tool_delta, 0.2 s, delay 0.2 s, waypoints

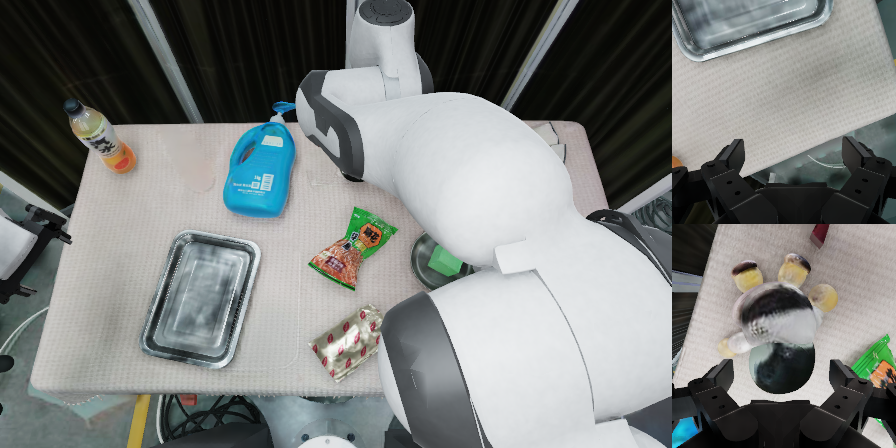R 68 740 455, 0 100 0, 41 0 -91, 85. L -462 673 190, -1 100 1, -42 1 -91, 85. Camera 849, 1 93 36, 100 -1 0

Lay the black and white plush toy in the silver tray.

R499501500500500500499 L496505507498501501501
